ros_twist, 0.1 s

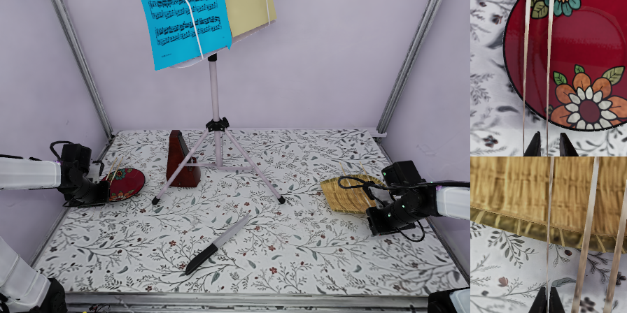R 256 -358 40, 36 6 -93, 16 -99 0, 1. L 345 435 41, 45 6 -89, 14 -99 0, 17. Camera -177 8 663, 76 2 -65, 2 -100 -2

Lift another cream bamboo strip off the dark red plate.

right_twist: {linear: {x: -0.002, y: -0.005, z: -0.004}, angular: {x: 0.00, y: 0.00, z: 0.00}}
right_gripper: {position: 0.000}
left_twist: {linear: {x: 0.000, y: 0.000, z: 0.000}, angular: {x: 0.02, y: -0.02, z: 0.00}}
left_gripper: {position: 0.016}
